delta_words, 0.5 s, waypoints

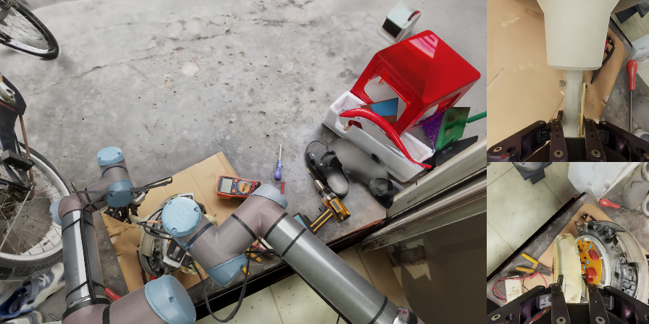R -151 853 151, -9 100 4, -93 -10 37, 33. L -427 1070 266, -5 92 -40, -45 -38 -81, 29. Camera 1138, 0 91 42, 100 0 0

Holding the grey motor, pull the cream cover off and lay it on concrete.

R right 2 up 1 tipaway 0 close 32 L near 1 tipaway 0 close 29
